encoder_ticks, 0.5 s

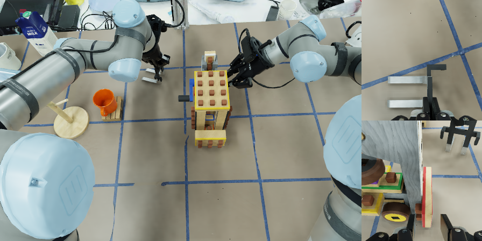R joints 81 -56 92 -114 -46 -106, 655 -156 91, -4 71 -70, 100 4 -3, 36. L joints -100 -128 -80 -48 87 9, 733 95 98, 23 -9 -97, -33 -94 1, 7. Camera 177 -20 802, 42 4 -91, -2 -100 -5
2965,1406,3091,751,1522,841,36,910,591,1141,1506,3034,2150,7

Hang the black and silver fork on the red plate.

2965,1406,3091,751,1522,841,36,911,615,1159,1468,3034,2151,0
